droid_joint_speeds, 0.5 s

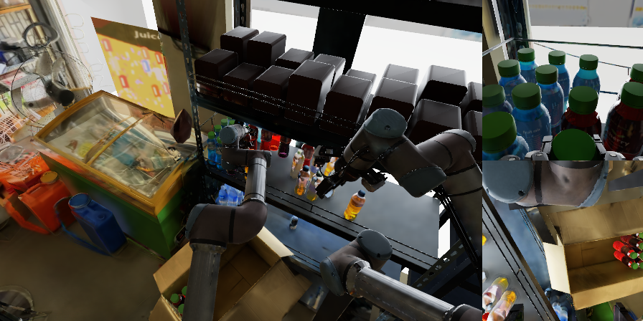R joints 80 -142 106 -69 -90 -3, 171 -201 434, 26 -5 -96, 12 99 -1, 88. L joints 44 -22 31 -158 -100 188, 791 -401 229, 46 -73 -50, -86 -52 -3, 41. Camera -67 361 1055, 56 -48 -67, -65 -76 0

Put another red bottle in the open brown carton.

[0.00, 0.00, 0.00, 0.00, 0.00, 0.00, 0.00, -0.18, -0.37, 0.72, -0.34, 0.23, -0.13, 0.98]
